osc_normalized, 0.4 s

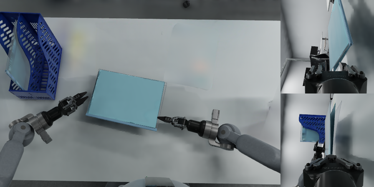R 348 -27 90, 24 96 -10, 1 -11 -99, 2. L 430 293 107, 60 -79 -13, -16 3 -99, 42. Camera 94 48 1249, 30 1 -96, 3 -100 0

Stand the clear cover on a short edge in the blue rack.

[-0.001, -0.002, 0.010, 0.010, -0.002, 0.003, 1.00, 0.071, -0.024, -0.094, -0.094, -0.211, -0.012, 0.15]
